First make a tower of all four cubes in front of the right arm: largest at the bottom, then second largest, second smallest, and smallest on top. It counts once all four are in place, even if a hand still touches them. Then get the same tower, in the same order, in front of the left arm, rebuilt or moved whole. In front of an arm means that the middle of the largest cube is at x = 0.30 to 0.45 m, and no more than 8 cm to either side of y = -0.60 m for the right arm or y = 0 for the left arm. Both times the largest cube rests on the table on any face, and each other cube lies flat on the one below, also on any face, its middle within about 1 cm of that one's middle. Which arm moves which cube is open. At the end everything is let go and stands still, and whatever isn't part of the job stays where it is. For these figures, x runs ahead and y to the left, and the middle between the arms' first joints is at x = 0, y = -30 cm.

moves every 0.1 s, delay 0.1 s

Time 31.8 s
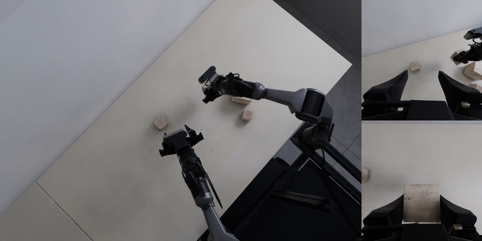C579 R529804337476594523568500573061 L491775294476566572593493537075

R552483500499476502490 L493539528508494497500
R557487500499475503490 L487543529508490499500
R558494498501475504490 L483547522506487501500
R536496497501483504490 L487535513502489502500
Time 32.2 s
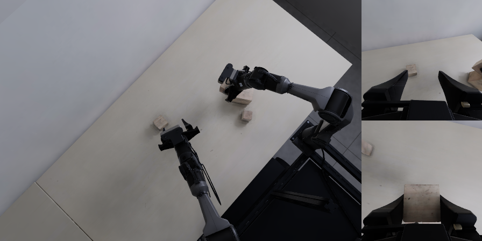C579 R549799338470595513547502588061 L488788302474561575590486542075

R535498497502484505490 L483539506498486504500
R534500497502487506490 L482541499494485505500
R539502496504485506490 L481546494491484506500
R531503496504489505490 L485538492491487505500
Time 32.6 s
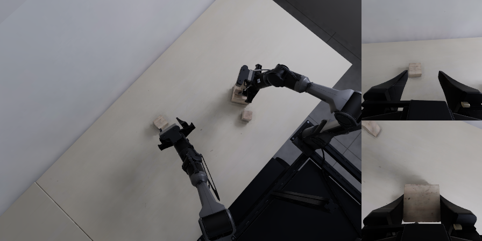C579 R564800337465593508530503595061 L483802303461561569583490555075

R522501496503491504490 L488528492492490505500
R510499498502495503490 L493514497496495503500
R503497499501498503490 L497505501498498502500
R499497499 L500501503
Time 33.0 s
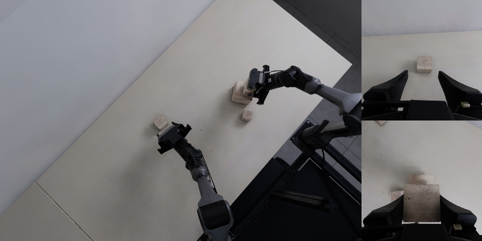C579 R572801337462592507520501598061 L479811300452565559577498564075

R499497499 L500501504
R499497499 L500501504
R499497499 L501501504
R499497499 L501501502
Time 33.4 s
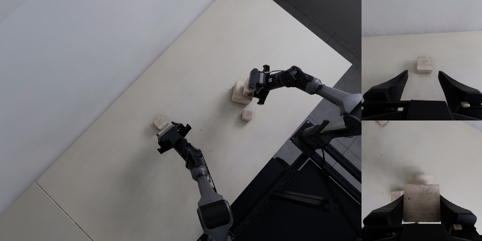C579 R571801337461592507520501598061 L479811300452564559577499564075

hold
hold
hold
hold
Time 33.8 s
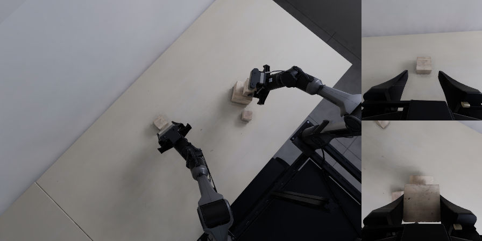C579 R571800337460591507520501598061 L479811301451564559577499564075

R492502501
R485503501
R483505502
R483507502
R489509502
R494510501
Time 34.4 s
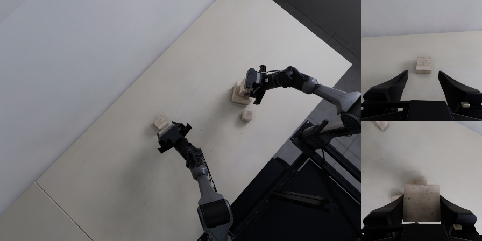C579 R568801337460591507520501598061 L479811301451564559577499564075

R496509500
R497509499
R498508497
R499506497
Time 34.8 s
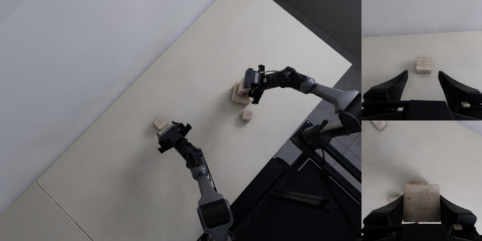C579 R566803338459591509521500598061 L479811301451564559577499564075

R499505497
R498505497
R499505497
R499504498
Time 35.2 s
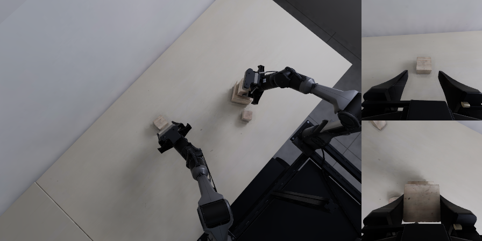C579 R566804338460591508521501598061 L479811301451564559577499564075

R499502499
hold
hold
R500501499500500499524 L494509508501498500500
R500501499500500499524 L489517515501497500500
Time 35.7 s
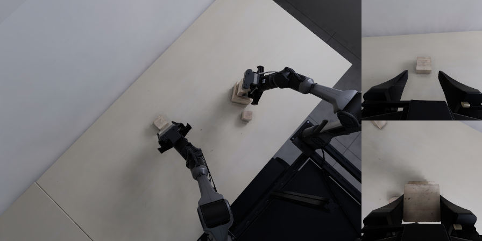C579 R566805337460591508521501598062 L479811301451564559577499564075

R510492499500500499519 L484527520501497500500
R520483500 L481531522
R534473495500501500500 L483527519
R545468492500503499500 L483521514
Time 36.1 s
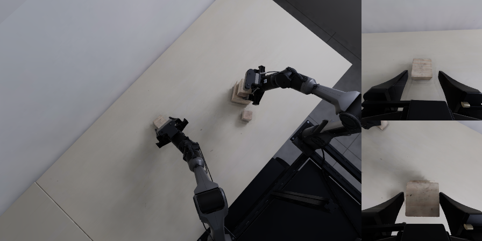C579 R568801337459591508521501598083 L475821307450564558575499566075

R547472491501507500500 L489511508
R546478492502511500500 L494504504
R545480496504518503500 L497500501
R546480499505523505500 L497499501
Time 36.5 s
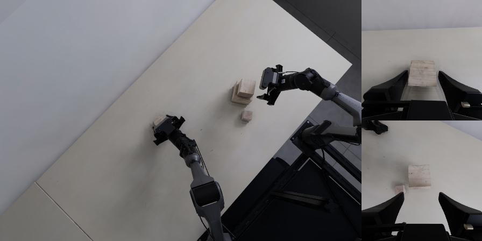C579 R581792335458590514529499596083 L472825310450564558575499566075

R552477500508529508500 L497499500
R557474500511533511500 L497499500
R560476499513535513500 L498499500
R559478498514536515500
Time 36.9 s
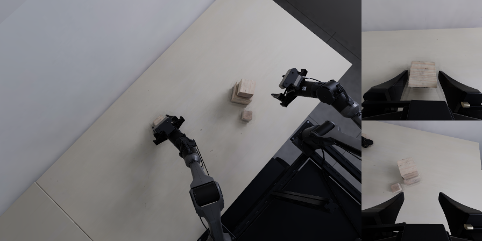C579 R596784334457583536558495581083 L472825310450564558575499566075

R552483497513532514500
R545487496513529513500
R533491497511522510500
R526495498508518508500
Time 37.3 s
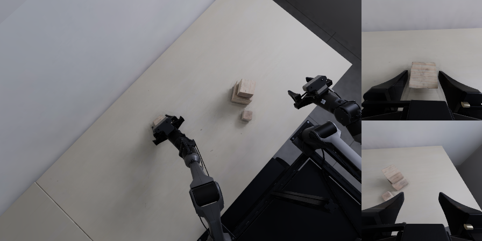C579 R609779333461571559581495559083 L472825310450564558575499566075

R515497499505510505500
R508498500503505502500
R504499501
R503499501
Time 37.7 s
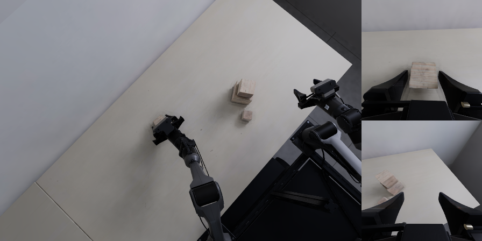C579 R614778333466564569589498545083 L472825310450564558575499566075

R502500500
R502500500
hold
hold
